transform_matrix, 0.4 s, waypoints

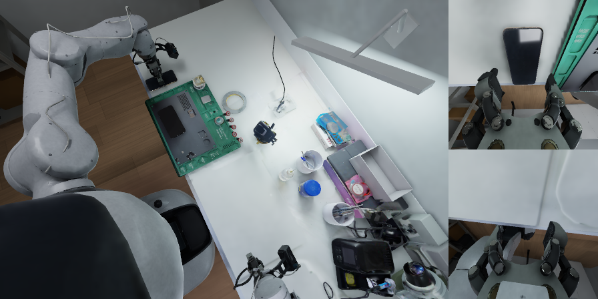R 262 -203 96, 0 14 -99, 1 -99 -14, 90. L 251 693 50, 0 0 -100, 0 -100 0, 87. Camera 251 9 911, 13 25 -96, 89 -45 0
right matrix: 1.000 0.009 -0.004 0.262 0.010 -0.990 0.143 -0.203 -0.003 -0.143 -0.990 0.096; gripper: 0.090
left matrix: 1.000 0.004 0.002 0.251 0.004 -1.000 -0.001 0.693 0.002 0.001 -1.000 0.050; gripper: 0.087

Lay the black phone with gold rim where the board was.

right matrix: 1.000 -0.002 -0.003 0.267 -0.001 -0.990 0.143 -0.239 -0.003 -0.143 -0.990 0.099
left matrix: 1.000 0.004 0.002 0.250 0.004 -1.000 -0.001 0.693 0.002 0.001 -1.000 0.050; gripper: 0.088
